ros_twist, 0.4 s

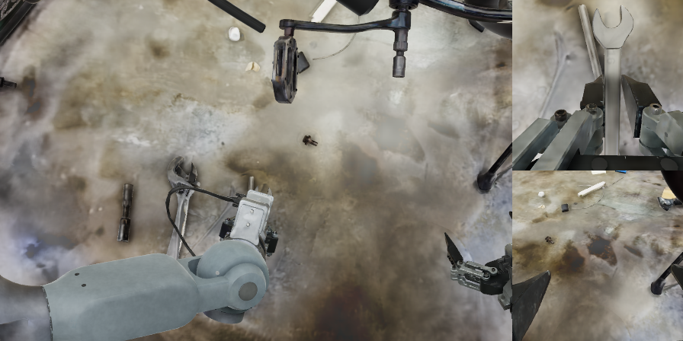R 299 -314 241, 78 25 -57, 30 -95 0, 101. L 329 11 48, 40 -10 -91, -27 -96 -1, 16. Camera 136 9 1332, 21 0 -98, 1 -100 0

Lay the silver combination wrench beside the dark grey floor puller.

right_twist: {linear: {x: 0.000, y: 0.000, z: 0.000}, angular: {x: 0.00, y: 0.00, z: 0.00}}
right_gripper: {position: 0.101}
left_twist: {linear: {x: 0.033, y: 0.139, z: -0.004}, angular: {x: -0.01, y: 0.00, z: 0.10}}
left_gripper: {position: 0.000}
